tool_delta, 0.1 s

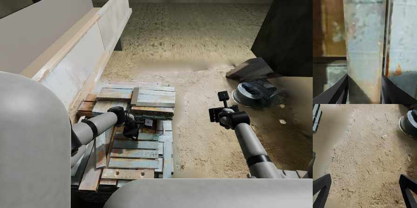R 337 611 533, 12 66 74, 98 -21 2, 89. L -106 703 447, 20 98 -2, -4 -1 -100, 42. Base. Camera 717, 0 72 69, 100 0 0

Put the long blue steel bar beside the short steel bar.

R500500500 L502498499501500500515 B500500500
